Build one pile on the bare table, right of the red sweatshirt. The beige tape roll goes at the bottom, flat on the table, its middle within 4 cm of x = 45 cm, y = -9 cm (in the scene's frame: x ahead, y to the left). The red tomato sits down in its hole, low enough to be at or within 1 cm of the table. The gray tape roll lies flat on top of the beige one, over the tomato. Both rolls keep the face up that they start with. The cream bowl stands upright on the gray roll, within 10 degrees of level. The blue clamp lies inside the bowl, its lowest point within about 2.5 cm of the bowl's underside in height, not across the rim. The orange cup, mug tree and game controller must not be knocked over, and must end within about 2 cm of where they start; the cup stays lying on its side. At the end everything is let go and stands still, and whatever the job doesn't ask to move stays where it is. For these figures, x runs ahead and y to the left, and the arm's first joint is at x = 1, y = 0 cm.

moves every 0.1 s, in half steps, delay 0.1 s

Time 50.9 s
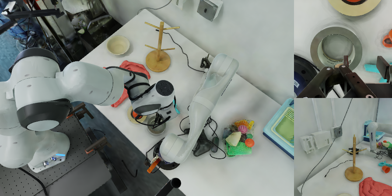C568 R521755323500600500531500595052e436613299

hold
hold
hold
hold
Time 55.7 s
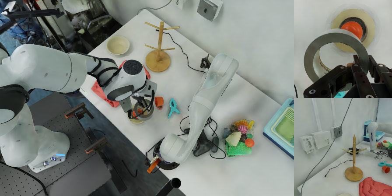C568 R492741337503600498447503585020e412599298

R440540500502470504490
R468542496502484500490
R486526497500492500490
R492512500
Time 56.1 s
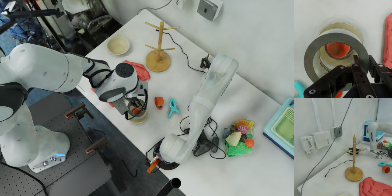C568 R483747338499600500434500575020e411599299

R496498502
R498492502
R500488504
R500488504
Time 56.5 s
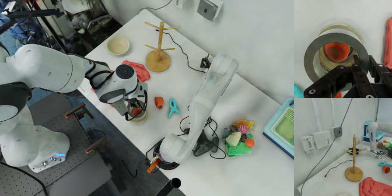C568 R482749338499600499434500575020e412600300

R500488504
R500488504
R500488504
R500490502
R498490502
R498490500
R498492500
R498492500
R496492500
R496504498
R496516498
R496526496
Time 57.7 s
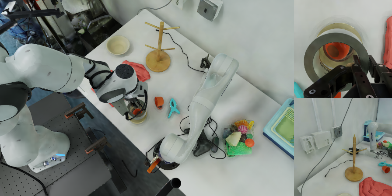C568 R483749338499600500433500575020e413600300

R494538496
R494546494
R496548494
R496544494
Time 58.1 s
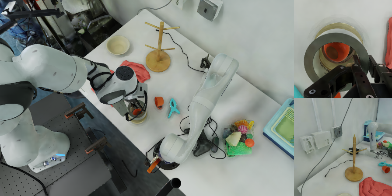C568 R483753339500600500433500575020e415601301

R498538494
R500526494
R500516496
R502508496
